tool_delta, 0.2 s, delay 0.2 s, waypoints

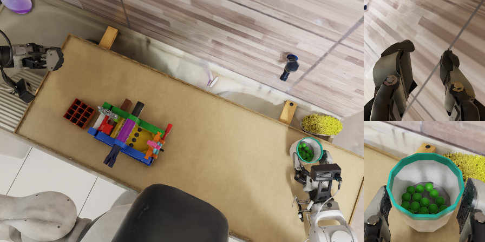R 370 962 109, -8 26 96, 100 0 8, 78. L -341 852 368, 88 41 22, -43 54 72, 27. Camera 1060, 0 98 21, 100 0 0

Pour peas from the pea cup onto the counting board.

R497496503502500500459 L500500500499501501501
